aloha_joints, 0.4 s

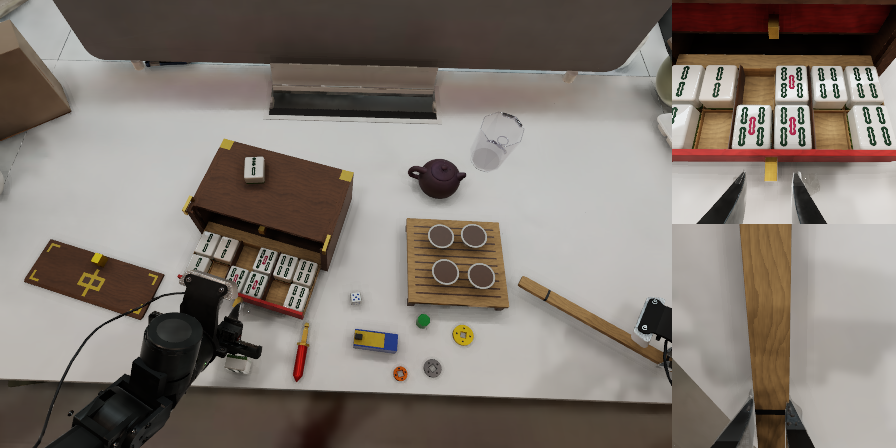R joints -40 112 84 -62 -4 -100, 283 -531 44, 3 5 -100, 86 -50 0, 20. L joints -26 74 30 5 -10 -7, 325 175 74, 73 -19 -65, -26 -97 0, 26. Camera 154 -3 750, 44 2 -90, 5 -100 0
[-0.462, 1.288, 0.519, 0.082, -0.173, -0.117, 0.30, -0.702, 1.963, 1.466, -1.080, -0.077, -1.747, 0.22]

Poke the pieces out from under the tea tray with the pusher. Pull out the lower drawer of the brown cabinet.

[-0.461, 1.210, 0.599, -0.114, -0.170, -0.123, 0.30, -0.702, 1.963, 1.466, -1.080, -0.077, -1.747, 0.00]
